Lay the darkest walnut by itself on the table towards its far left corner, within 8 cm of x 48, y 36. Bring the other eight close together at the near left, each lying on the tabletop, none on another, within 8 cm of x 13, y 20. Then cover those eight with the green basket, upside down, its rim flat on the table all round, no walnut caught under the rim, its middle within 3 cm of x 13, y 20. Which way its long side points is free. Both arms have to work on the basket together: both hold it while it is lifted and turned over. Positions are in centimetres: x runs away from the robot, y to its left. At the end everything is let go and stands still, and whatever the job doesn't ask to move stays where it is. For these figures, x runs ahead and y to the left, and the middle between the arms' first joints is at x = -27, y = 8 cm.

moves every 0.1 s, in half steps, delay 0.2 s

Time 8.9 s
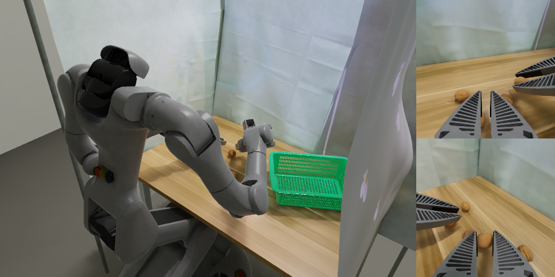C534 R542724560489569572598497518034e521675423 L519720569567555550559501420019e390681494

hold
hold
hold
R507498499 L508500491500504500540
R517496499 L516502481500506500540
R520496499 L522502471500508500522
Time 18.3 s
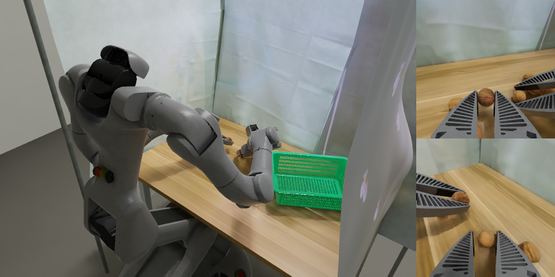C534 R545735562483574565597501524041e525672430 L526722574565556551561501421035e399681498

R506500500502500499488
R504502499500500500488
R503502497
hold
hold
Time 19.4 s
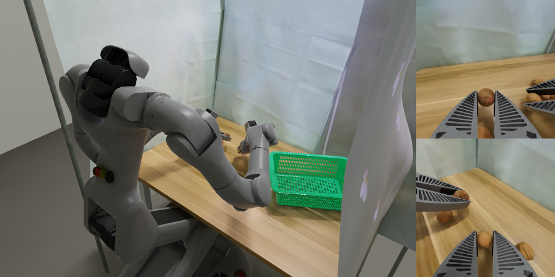C534 R543728561488573567598499518033e522673428 L523719580562556555565502424035e401681499

R440488488503512503490 L489494562499488498490
R438488489503510503490 L491496563500488497490
R438494489501510502490 L492498562502488499490
R438498492503510500490 L492496565502488499490
R431502493503510503490 L493498566502488499490
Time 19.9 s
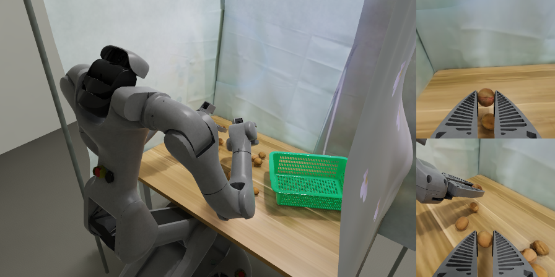C534 R531723558495571571600499508033e510678424 L519719596556556561573501432035e406680503

R433506492503510503490 L493500566502488499490
R432508494503510503490 L493502566502488499490
R434512496503510503490 L493502566502488499490
R435518498503510503490 L495508565502488499490
R436520499504510502490 L495510565502488499490
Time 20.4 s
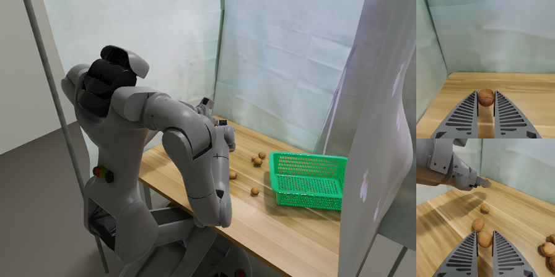C534 R517723557502569573600499498033e493681421 L516721613548557567581501441035e411679508

R459512501503506503490 L498504538502492499490
R467516502503506503490 L502506533503494497490
R473522505503508500490 L500514537502494499490
R464524504503506503490 L497514537502492499490
R479514502 L502502524
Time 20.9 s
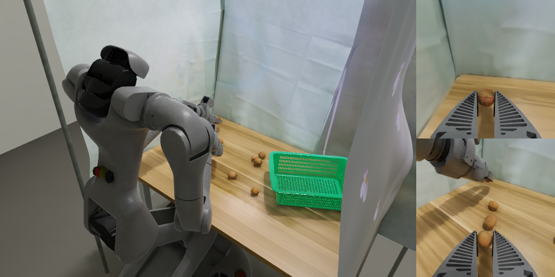C534 R507727557508567574600500490033e479681417 L514725624543556571585501448035e416677512

R485514504 L503506516
R490514506 L502510514
R490514506 L502510514
R491512505 L500506513503498500490
R493510504 L502504512
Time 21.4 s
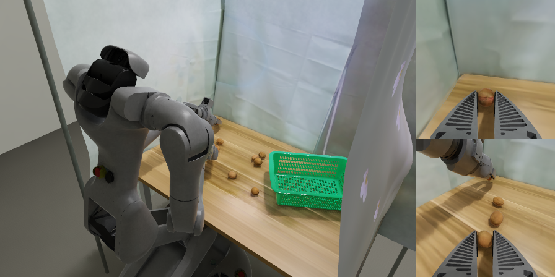C534 R504732558508567574599501488033e474680416 L514729628541556572587500450035e418676515

R493506504502502499490 L501504510e496496514
R493506504e486496499 L499504508e493496514
R491510502 L500504506
R493510501 L503504503
R496506501501498502514 L504500502500500500514
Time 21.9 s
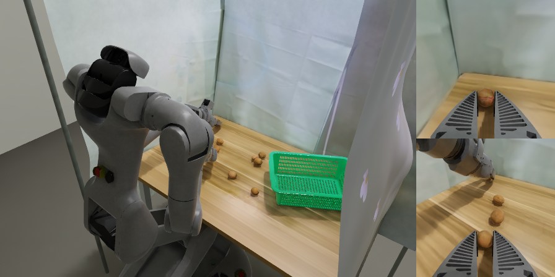C534 R503734558510566574599500487033e473680415 L514731630540556573587501451035e418675517

R497502503500500500512 L504496502500500500512
R498500501500500500509 L501496502502500499509
L502500499
R496500501
R496500501
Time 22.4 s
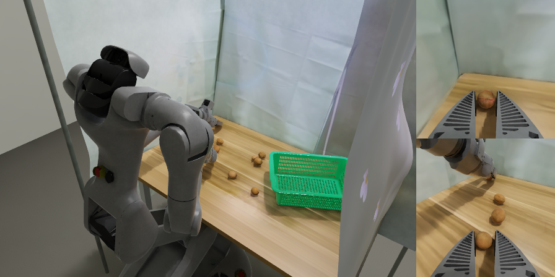C534 R503735558510566574599500487043e472680415 L514731631540556573587501451044e418675517

hold
hold
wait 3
R499480496 L499488496
R499460493 L497474490
R512450487500502500500 L496466477498504501500
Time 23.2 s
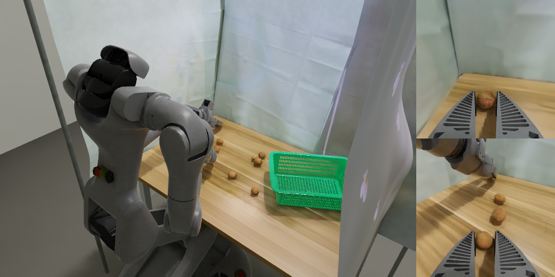C534 R502734558509566574599500487043e472680415 L515731630540555573587501451044e417675516

R528446484502506499500 L497466466498506501500
R551458480504508499517 L495472460500508500515
R567474477504510499517 L495480454500510500515
R566490476502510499509 L493486451498510501508
R564496480504508499500 L494488450498508501500
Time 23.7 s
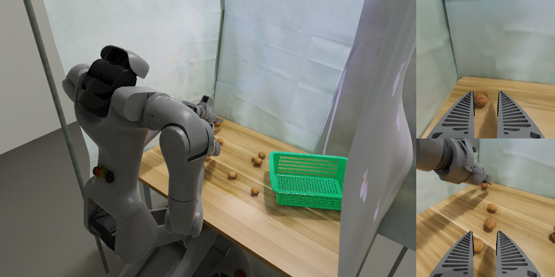C534 R509723555512564576599501484054e474680414 L514723623544555571585501448054e414677513

R567500480504508499500 L494492450498508501500
R567500480504510499500 L496496449498510501500
R565502481504510499500 L496498449500510500500
R565504481504508499500 L494500447500510500500
R565506481503508500500 L494502447498510501500
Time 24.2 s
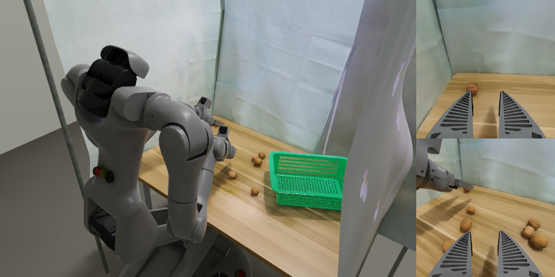C534 R526721550519561577597500476059e476681411 L514720611549555568581501441058e408679507

R565506481503508500500e502500499 L496502449498508501500
R567506483504508499500 L496502449498508501500
R568508481504510499500 L496504449498510501500
R539506488502506499500 L494504468501506502500
R532504491503504500500 L495504473501504502500
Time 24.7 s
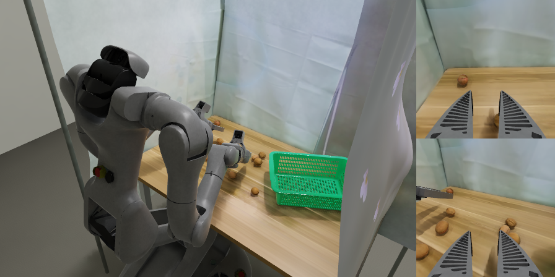C534 R543722546525558577595501469059e478681410 L514719598554555563576500435058e402680502

R539504490503506500500 L497500471500504500500
R542506488502506499500 L495498475500504500500
R526502494 L497500484
R523502493502504499500 L498502486501504502500
R526500494 L499502483
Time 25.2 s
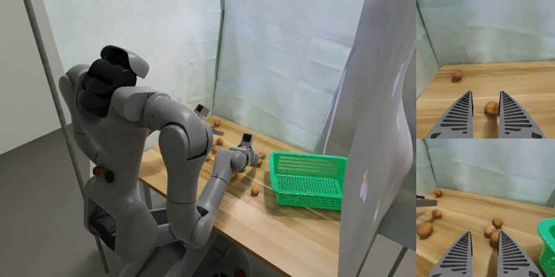C534 R552723544528557577594501465059e479681410 L513720591557555561573500432058e397681499

R525502492 L497500487500504500500
R519500494501502502500 L496496493
R517498496 L498496494
R516498497502504499500 L498498494
R516500497 L499500493
